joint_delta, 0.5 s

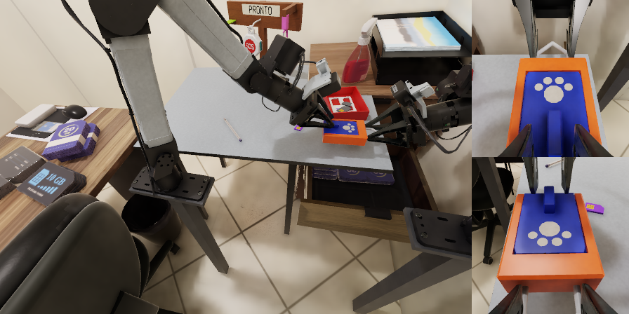R joints 0 101 37 -30 -66 -94, 221 -156 55, -3 91 -41, 100 3 -1, 40. L joints -46 100 43 15 34 26, 219 -51 83, 3 -84 -54, -100 -3 -1, 29. Camera -241 4 438, 62 29 -73, 28 -95 -14

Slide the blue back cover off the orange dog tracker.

R500500500500501500460 L490525495545493492499
